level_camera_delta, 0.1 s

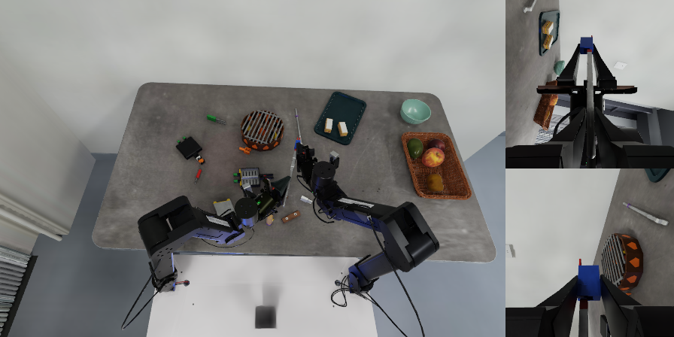R 171 804 535, -25 19 95, 19 97 -14, 24. L 124 788 402, 69 -3 72, -20 -97 14, 8. Camera 979, 2 87 49, 100 -2 0

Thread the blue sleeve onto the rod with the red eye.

R500499500500500500476 L501503505499501501492
